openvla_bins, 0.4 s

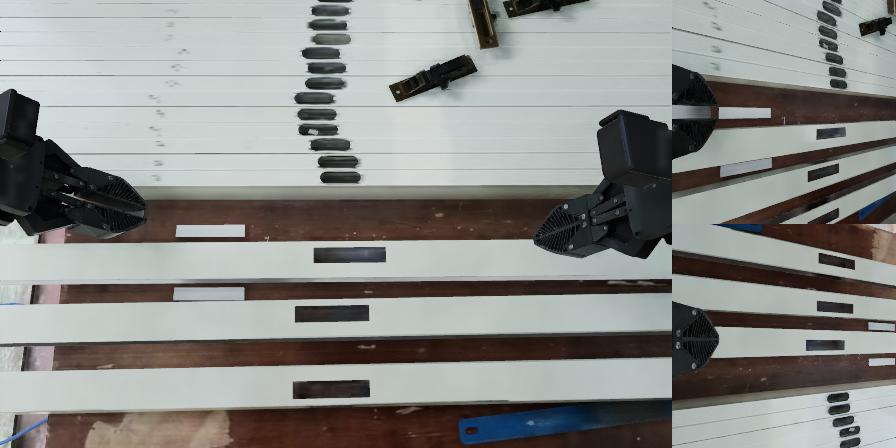R 208 9 729, -51 30 81, -1 -94 34, 0. L -212 -11 777, 69 25 68, 0 94 -34, 13. Camera 781, 0 -35 -94

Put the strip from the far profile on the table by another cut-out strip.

133 126 123 128 128 128 0 128 130 135 128 128 128 0
